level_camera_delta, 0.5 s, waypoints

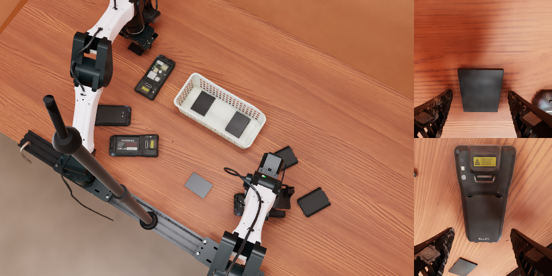R 140 1339 202, 0 100 0, -2 0 -100, 71. L -221 1377 738, 0 100 0, 84 0 -55, 77. Camera 1394, 0 96 28, 100 0 0

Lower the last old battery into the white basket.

R500500500500500500500 L500502500500500500499
